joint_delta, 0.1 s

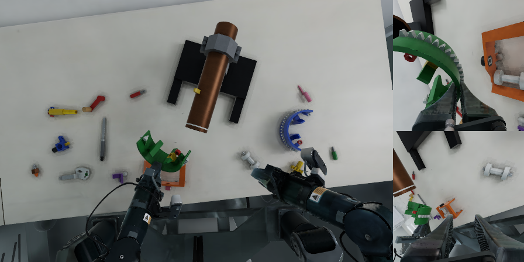R joints 9 63 -37 36 60 35, 184 -168 189, 19 52 -83, -61 -60 -52, 33. L joints -69 76 -28 68 37 -13, 212 104 136, 68 -19 -71, -67 23 -71, 6. Camera 296 -17 696, 2 1 -100, -5 -100 -1

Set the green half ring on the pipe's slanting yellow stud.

R553548486561493536499 L472494530544496516494
